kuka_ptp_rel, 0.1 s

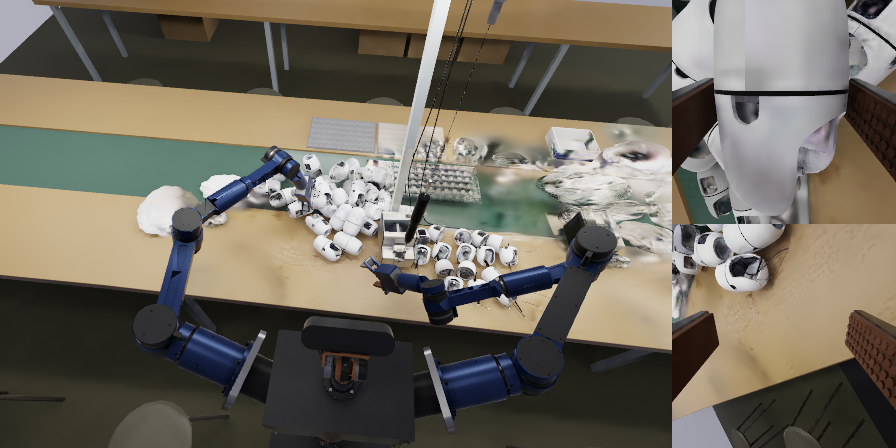R joints -2 43 -136 -135 -57 -19, 352 -75 187, 44 44 -78, -49 -61 -62, 75. L joints -2 70 -40 81 -60 -119, 684 163 139, 36 -13 -93, -92 10 -37, 69. Camera -183 19 1285, 55 3 -83, 9 -100 3

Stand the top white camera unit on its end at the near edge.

R: PTP_REL {A1 0.48, A2 1.16, A3 0.99, A4 0.38, A5 -0.56, A6 0.14}
L: PTP_REL {A1 -0.06, A2 -0.69, A3 -1.61, A4 0.03, A5 0.09, A6 0.97}
L: GRIP(59.5)
